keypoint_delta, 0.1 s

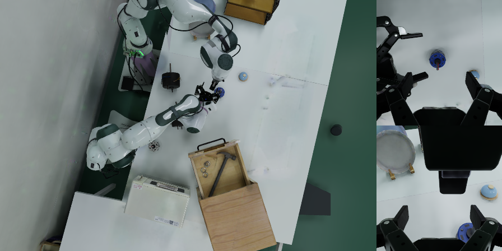R 136 1350 314, 33 48 81, 92 5 -40, 88. L 163 1292 334, 1 100 2, 45 -2 90, 87. Camera 1554, 0 100 5, 100 0 0

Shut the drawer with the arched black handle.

R463438466480548450412540515 L505497504502503498495498492
